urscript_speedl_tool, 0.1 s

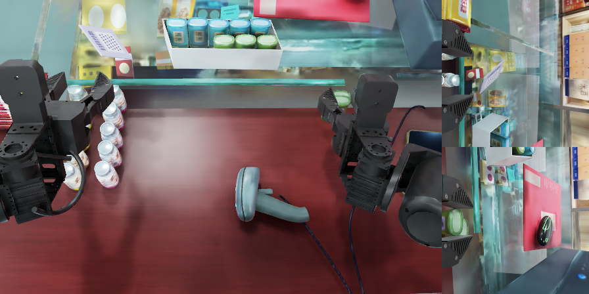R 247 738 397, 5 59 81, 100 0 -5, 39. L -212 638 367, -1 57 82, 100 0 1, 56. Camera 868, 2 93 37, 100 -2 0

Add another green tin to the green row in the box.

speedl(in_tool([0.136, -0.147, -0.098, 0.00, 0.00, 0.00]), a=5) # right
rq_move(185) # right
speedl(in_tool([0.000, 0.000, 0.000, 0.00, 0.00, 0.00]), a=5) # left
rq_move(122) # left
